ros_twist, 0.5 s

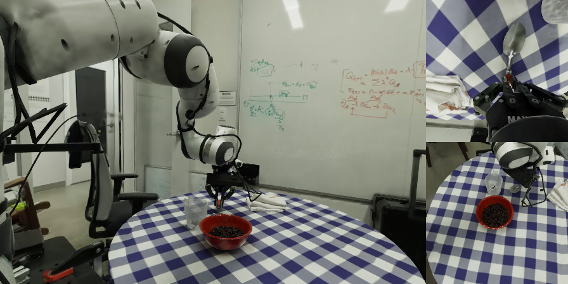R 734 190 24, 12 18 -98, -62 78 7, 14. Camera 19 -385 374, 76 65 -9, 65 -76 2

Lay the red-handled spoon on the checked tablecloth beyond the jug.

twist: {linear: {x: 0.000, y: 0.000, z: 0.001}, angular: {x: 0.00, y: 0.00, z: 0.00}}
gripper: {position: 0.000}
